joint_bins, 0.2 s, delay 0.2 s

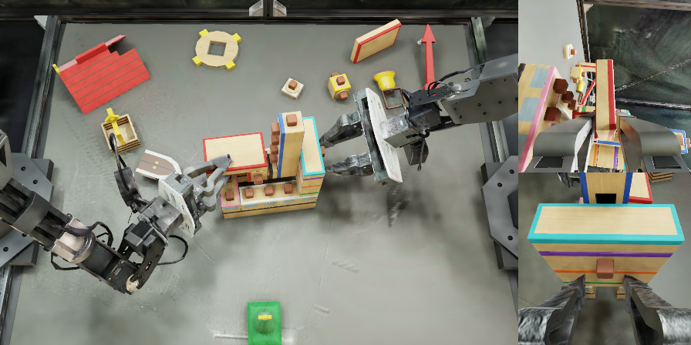R joints -21 -6 55 99 23 59, 64 -89 104, -13 76 -64, 99 16 -1, 34. L joints -27 24 42 -82 -81 -69, 43 66 120, 80 -59 -8, 11 2 99, 15. Camera -267 12 839, 38 0 -92, 1 -100 0

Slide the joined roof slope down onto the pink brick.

128 128 128 128 128 128 159 130 121 130 127 137 125 0
